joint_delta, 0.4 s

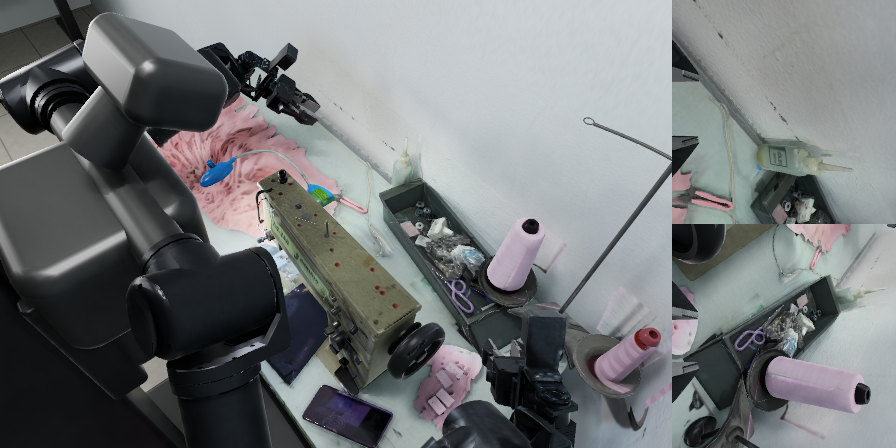R joints 24 -41 -33 -116 -11 35 70, 372 -418 255, 52 56 -64, 74 -67 1, 33. L joints -9 29 4 -95 -6 35 -60, 532 320 187, 60 -53 -61, -70 -71 -7, 42. Camera -43 -500 1012, 38 48 -79, 78 -62 0

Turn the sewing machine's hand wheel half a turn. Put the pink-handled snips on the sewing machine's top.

R547486480508505423559477 L511496450528488427491499
